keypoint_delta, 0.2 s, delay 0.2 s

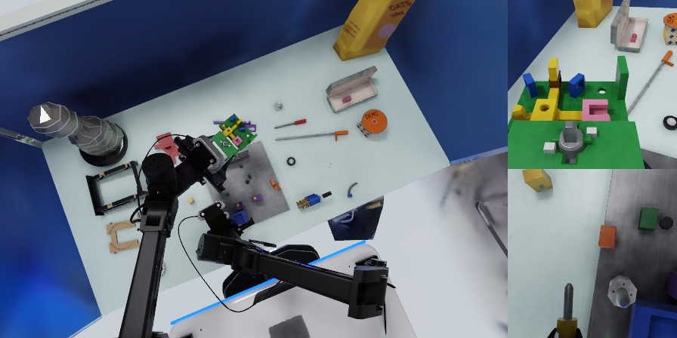R -101 892 -35, -33 90 29, 86 17 48, 10. L -83 743 167, 65 41 63, 66 10 -74, 68. Camera 968, 0 99 15, 100 0 0

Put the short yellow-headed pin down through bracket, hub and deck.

R543468536496503465481508446 L500500500473496531527504469
